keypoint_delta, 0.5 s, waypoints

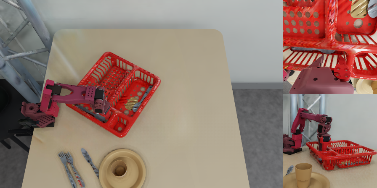R -157 855 338, -15 99 0, 86 13 -50, 33. Camera 912, -1 90 44, 100 1 0

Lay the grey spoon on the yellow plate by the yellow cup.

R502535498502498495487498503
